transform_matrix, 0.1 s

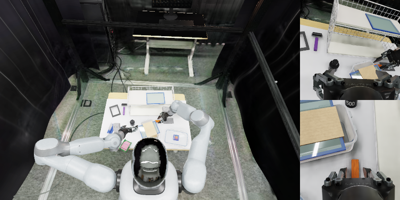R 584 -79 15, 2 46 -89, 99 8 6, 41. L 446 138 197, 69 -32 -65, -13 -94 32, 101. Camera -140 5 1406, 57 0 -82, 1 -100 1
right matrix: -0.098 0.995 0.022 0.584 0.884 0.077 0.461 -0.079 0.457 0.065 -0.887 0.015; gripper: 0.041
left matrix: 0.712 -0.128 0.691 0.446 0.139 -0.938 -0.317 0.138 0.689 0.321 -0.650 0.197; gripper: 0.101

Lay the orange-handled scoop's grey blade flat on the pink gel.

right matrix: -0.099 0.995 0.022 0.585 0.884 0.077 0.461 -0.077 0.457 0.065 -0.887 0.014; gripper: 0.004
left matrix: 0.711 -0.128 0.691 0.446 0.138 -0.939 -0.316 0.138 0.689 0.321 -0.650 0.197
